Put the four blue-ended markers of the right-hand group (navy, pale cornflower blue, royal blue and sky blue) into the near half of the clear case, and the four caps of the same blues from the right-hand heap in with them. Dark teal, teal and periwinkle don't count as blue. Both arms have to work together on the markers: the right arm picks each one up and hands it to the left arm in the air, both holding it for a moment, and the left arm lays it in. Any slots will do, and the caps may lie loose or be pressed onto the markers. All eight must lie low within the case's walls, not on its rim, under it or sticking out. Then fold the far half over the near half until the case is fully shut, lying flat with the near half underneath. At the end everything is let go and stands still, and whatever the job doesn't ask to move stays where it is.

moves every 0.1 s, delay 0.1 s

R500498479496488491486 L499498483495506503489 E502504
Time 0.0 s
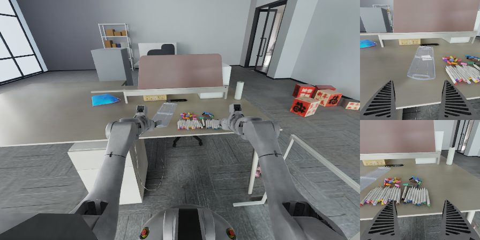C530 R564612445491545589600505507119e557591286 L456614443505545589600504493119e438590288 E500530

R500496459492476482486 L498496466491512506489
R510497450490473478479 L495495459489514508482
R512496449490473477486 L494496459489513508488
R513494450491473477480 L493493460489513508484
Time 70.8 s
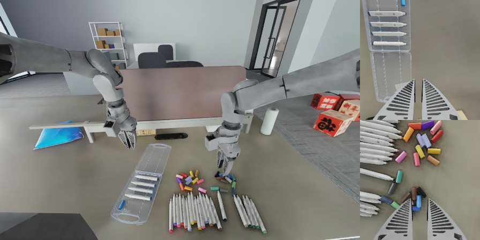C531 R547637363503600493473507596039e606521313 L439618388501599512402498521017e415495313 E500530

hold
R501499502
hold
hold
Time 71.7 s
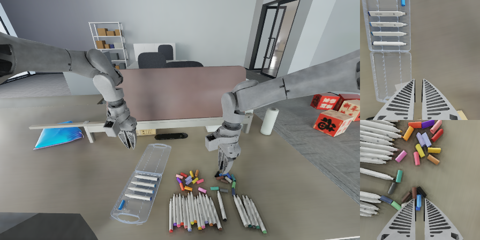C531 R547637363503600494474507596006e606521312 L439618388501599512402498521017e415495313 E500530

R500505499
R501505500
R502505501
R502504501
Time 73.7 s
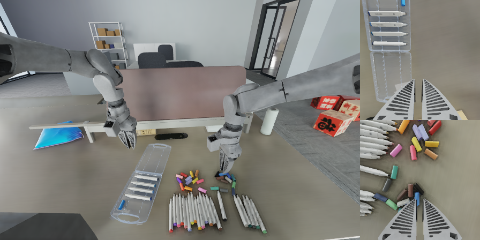C531 R549640366503600494474507596014e606523312 L439618388501599512402498521017e415495313 E500530

R500505498
R500506498
R500500500
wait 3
R500499499
R500497499
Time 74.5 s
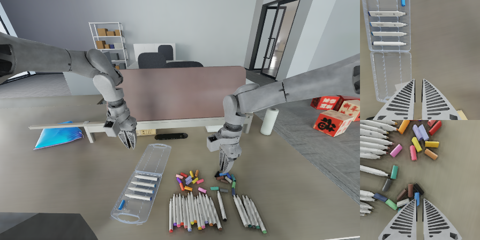C531 R549640366503600494473506596015e606523312 L439617388501599512402498521017e415495313 E500530

R500493499
R500490499
R500493499500501500526
R499497499500501500526
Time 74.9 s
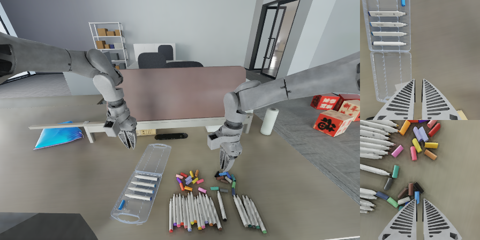C531 R550638366503600494473506596021e607522312 L439617388501599512402498521017e415495313 E500530

R499499499500500500513
R498499499
hold
hold
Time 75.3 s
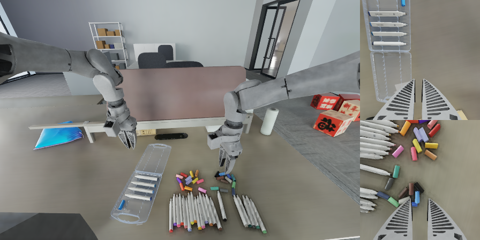C531 R550637366503600494473506596039e607521312 L439617388501599512402498521017e415495313 E500530

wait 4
R495501496500501500500
R491502491499502500500
R493502493
R498502498
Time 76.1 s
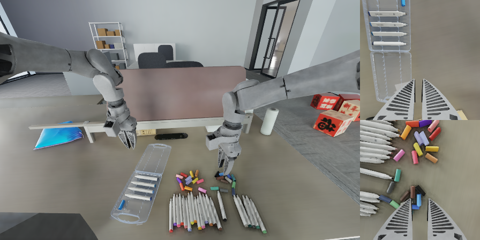C531 R548637364503600494475507597039e606521312 L439617388501599512402498521017e415495313 E500530

hold
hold
R499502499500500500471
R499503499500500500471
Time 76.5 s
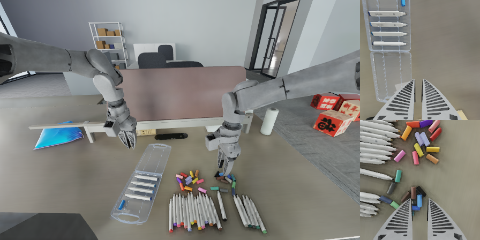C531 R548637364503600494475507597031e606521313 L439617388501599512402498521017e415495313 E500530

R499504499500500500488
R499504500
R500504500
R501504501
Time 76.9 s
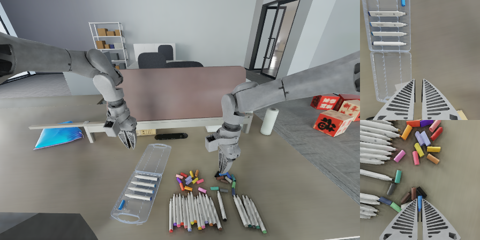C531 R547639363503600494475507597008e606522313 L439617388501599512402498521017e415495313 E500530

R502504501
R503504501
R504503501
R504503502
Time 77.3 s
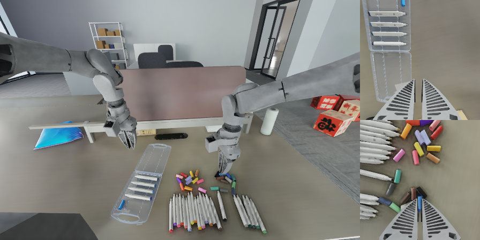C531 R548640363503600493476507597008e606523312 L439617388501599512402498521017e415495313 E500530

R504503502
R505504502
R504503501500500500507
R503502501500500500507
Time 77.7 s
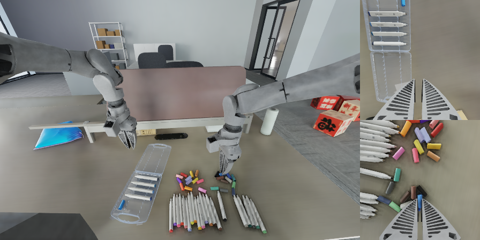C531 R549640364503600493476507597011e606523312 L439617388501599512402498521017e415495313 E500530

R501502503
R500502506
R500502504
R500502501
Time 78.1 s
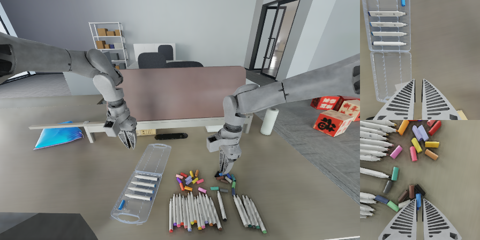C531 R549641365502600494476507597014e606523312 L439617388501599512402498521017e415495313 E500530

R501503499
R501503499
R502504499
R502504500
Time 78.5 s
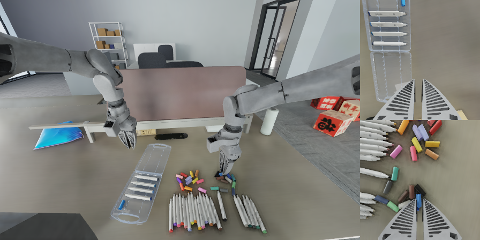C531 R549641365502600493476507597014e606524312 L439617388501599512402498521017e415495313 E500530

R502503500
R501502500500499500494
R501502500500499500494
R502502500
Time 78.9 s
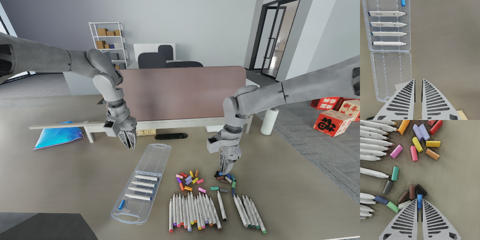C531 R549642365502600493476507597009e606524312 L439617388501599512402498521017e415495313 E500530

R502502500
R501502500
R501502500
R501501500
R501501500
R501502500
R501502500
R501501500
R501501500
R501502500
R501496500
R501490500
R491475496
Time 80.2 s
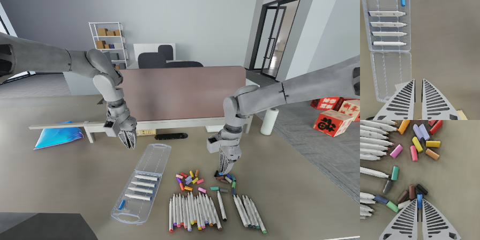C531 R549640365502600494475507597009e606522313 L439617388501599512402498521017e415495313 E500530

R481465492
R462471486502491501500
R449482481503481502500
R440488478503477503500
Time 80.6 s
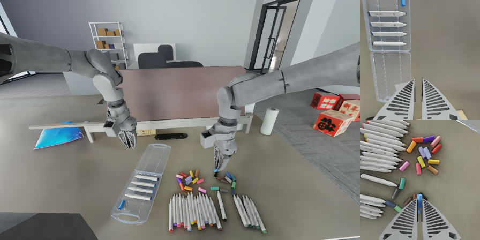C531 R536630359502600495464505593009e602518315 L439617388501599512402498521017e415495313 E500530

R436490478504476504500
R434493476504475504500
R433494474503475504500e470505514
R431497472503476504500e466509514
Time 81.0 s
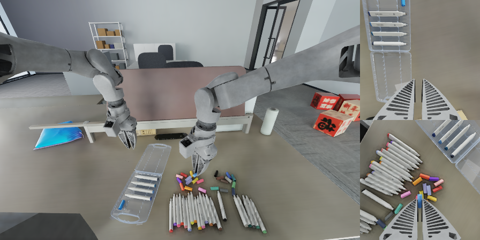C531 R509626351497600502434497575009e592516320 L439617388501599512402498521017e415495313 E500530

R433501468502476503500
R430500468502476503500
R429499470503476503500
R430500471503476503500
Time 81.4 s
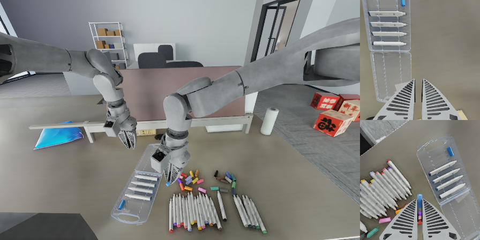C531 R482626339491600504414491550009e576519324 L439617388501599512402498521017e415495313 E500530

R431501470503476503500
R436503471502476503500e454515500
R439505472502477503500e456517497
R462520480501487502500
